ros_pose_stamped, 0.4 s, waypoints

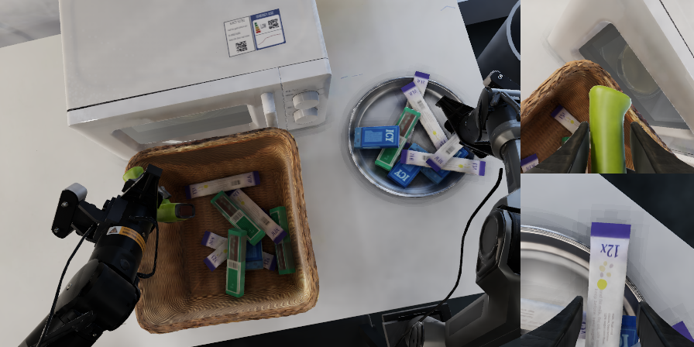R 350 -458 38, 8 -12 -99, -83 -56 0, 43. L 309 116 256, 67 -3 -74, 57 -62 54, 31. Camera 158 -104 889, 22 6 -97, -16 -98 -10
right_pose: {position: {x: 0.3501, y: -0.4583, z: 0.0384}, orientation: {x: 0.881, y: -0.468, z: 0.064, w: 0.035}}
right_gripper: {position: 0.0431}
left_pose: {position: {x: 0.3092, y: 0.1157, z: 0.2565}, orientation: {x: 0.841, y: 0.401, z: 0.320, w: 0.169}}
left_gripper: {position: 0.0311}

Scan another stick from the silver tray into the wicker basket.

right_pose: {position: {x: 0.3503, y: -0.4567, z: 0.0348}, orientation: {x: 0.882, y: -0.466, z: 0.067, w: 0.029}}
right_gripper: {position: 0.0327}
left_pose: {position: {x: 0.3090, y: 0.1158, z: 0.2567}, orientation: {x: 0.841, y: 0.402, z: 0.320, w: 0.169}}
left_gripper: {position: 0.0000}
